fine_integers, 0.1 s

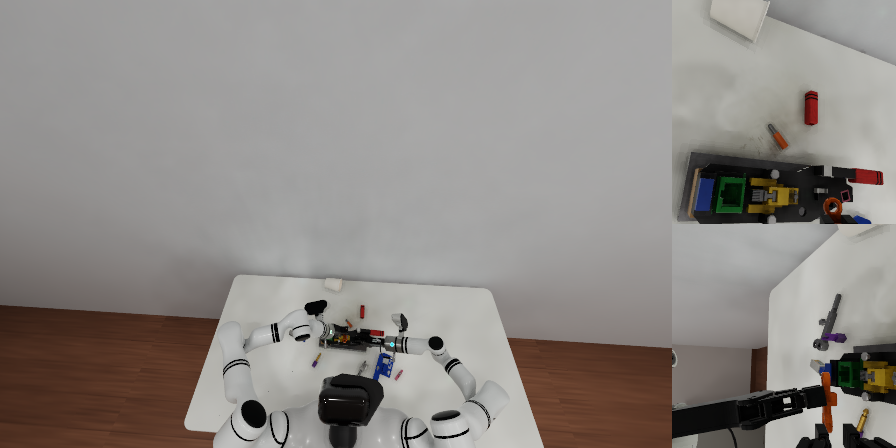R 325 -35 181, 18 89 -42, 1 -43 -91, 16. L 356 8 175, 18 -42 -89, 0 -91 42, 12. Camera -51 22 1338, 66 3 -75, 4 -100 0
32545,-3461,18075,-20031,1026,-1838,1619,35557,787,17545,26958,490,2467,1152

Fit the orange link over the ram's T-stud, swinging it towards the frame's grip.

32362,-4130,18464,-20039,999,-1843,1658,35555,788,17541,26966,487,2469,0
